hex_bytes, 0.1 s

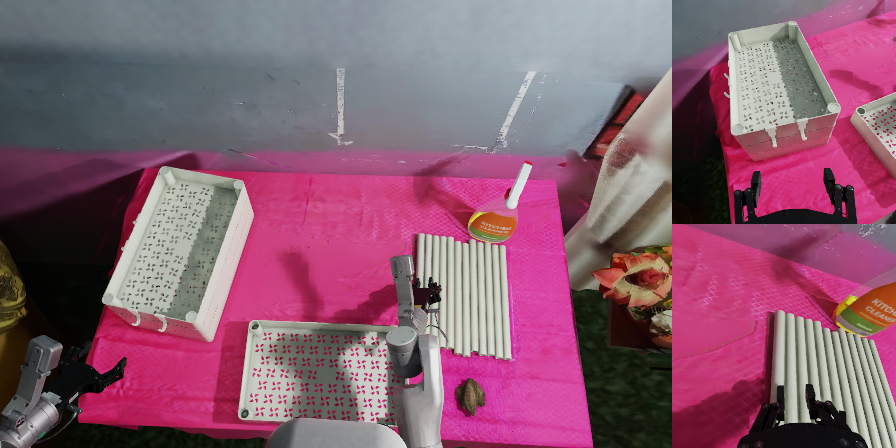R 203 1122 421, 29 57 77, 92 -38 -6, 24. L -437 951 213, 29 59 75, 92 3 -38, 70. Camera 1177, 0 89 46, 100 0 0

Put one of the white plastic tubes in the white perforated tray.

8007C98077E47F47F0AA7800800800800800800000
